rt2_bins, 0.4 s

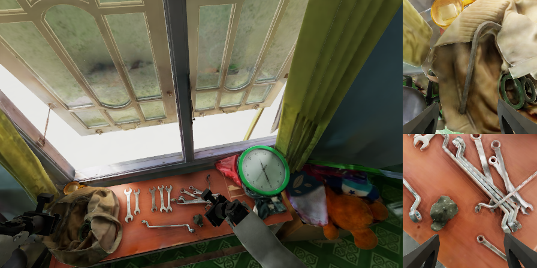R 479 18 119, 37 39 -84, 77 -64 3, 66. L 420 653 193, 50 13 -86, -9 -97 -20, 59. Base. Camera 159 61 1002, 65 0 -76, 0 -100 0

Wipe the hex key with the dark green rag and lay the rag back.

0 128 128 128 128 128 128 64 115 130 143 128 136 128 85 128 128 128
